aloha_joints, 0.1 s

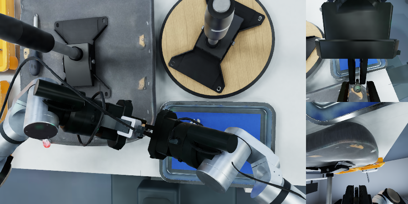R joints -11 -58 30 -132 -70 44 56, 188 -63 171, 8 76 -65, -96 23 15, 5. L joints -39 34 -35 -116 75 76 129, 196 -42 187, -27 -71 -65, -96 23 15, 25. Camera 303 -200 866, -6 18 -98, 0 -98 -18
[-0.683, 0.596, -0.614, -2.028, 1.303, 1.326, 2.258, 0.45, -0.198, -1.006, 0.526, -2.310, -1.221, 0.768, 0.982, 0.08]

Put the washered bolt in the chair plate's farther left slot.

[-0.683, 0.595, -0.614, -2.026, 1.302, 1.326, 2.259, 0.00, -0.198, -1.006, 0.526, -2.310, -1.221, 0.768, 0.982, 0.00]
